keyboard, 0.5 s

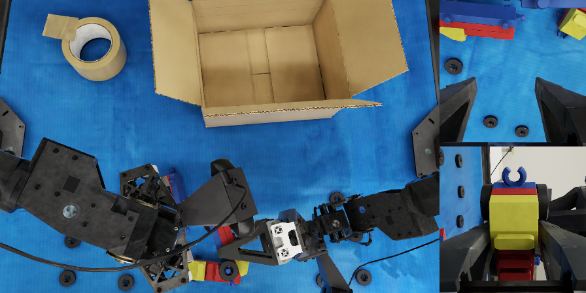R 24 549 -39, -96 3 -27, -3 -100 -1, 31. L -71 529 -2, 0 100 1, 34 1 -94, 43. Camera 681, 2 98 21, 100 -2 0

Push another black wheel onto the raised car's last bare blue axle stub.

R> x11 L> a74 f79 w51 e31 j2
